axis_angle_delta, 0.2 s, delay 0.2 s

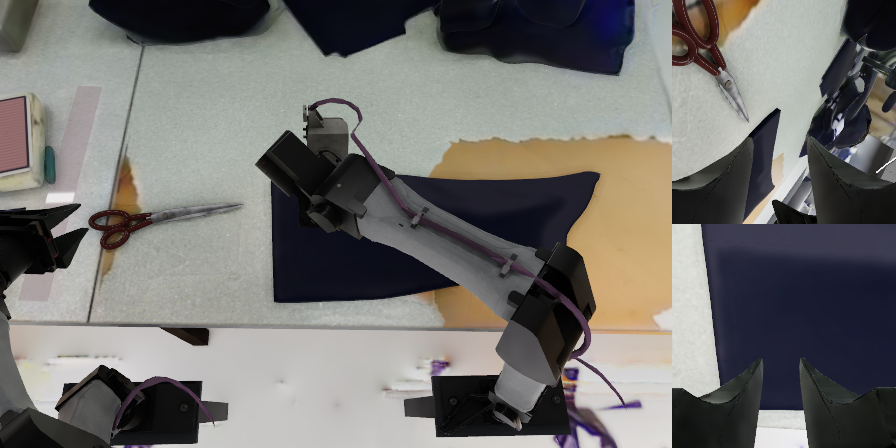R 299 -3 138, 54 3 -84, 3 -100 -2, 28. L 272 382 157, 79 -12 -60, 60 3 80, 40. Camera -10 8 852, 37 -4 -93, -2 -100 4

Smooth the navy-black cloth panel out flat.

right position: 1.9 8.3 -8.7; rotation: -0.86 0.39 0.34 1.9; gripper: 3.4
left position: 0.0 0.0 0.0; rotation: 0.72 -0.47 0.51 0.1; gripper: 4.0
